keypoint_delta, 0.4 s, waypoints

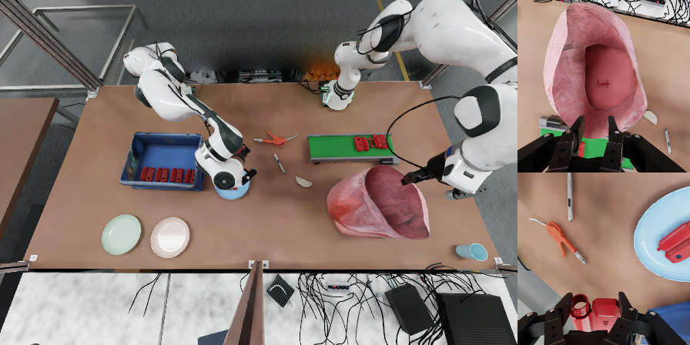R -101 852 400, 4 80 60, -71 45 -54, 66. L 515 634 197, -1 100 0, -98 0 -19, 35. Camera 1056, -1 94 34, 100 2 0

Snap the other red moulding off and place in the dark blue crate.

R499501500473517478530481522 L474504520506500500497499499
